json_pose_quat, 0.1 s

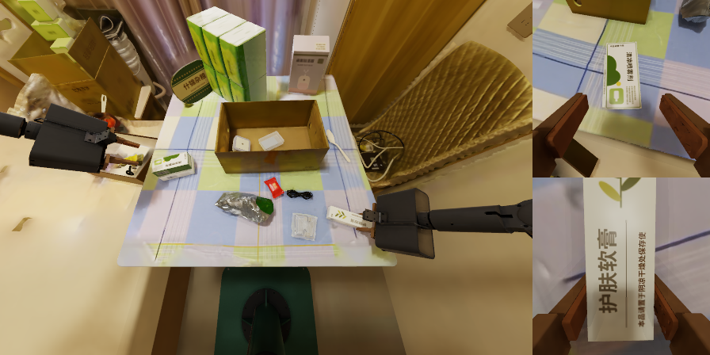R 406 -291 28, 10 31 -95, 94 -34 -1, 36. L 584 377 133, 17 -59 -79, -97 -26 -1, 53. Base. Head 0 66. Camera 347 -1 494, 41 0 -91, 0 -100 0
{"right": {"position": [0.406, -0.291, 0.028], "rotation": [0.099, -0.806, -0.568, -0.133], "gripper": 0.036}, "left": {"position": [0.584, 0.377, 0.133], "rotation": [0.195, 0.748, -0.578, 0.261], "gripper": 0.053}, "base": [0.000, 0.000, 0.000], "head": [-0.001, 1.150]}

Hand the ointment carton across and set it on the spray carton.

{"right": {"position": [0.406, -0.291, 0.033], "rotation": [0.099, -0.806, -0.568, -0.131], "gripper": 0.033}, "left": {"rotation": [0.195, 0.748, -0.578, 0.262], "gripper": 0.052}}
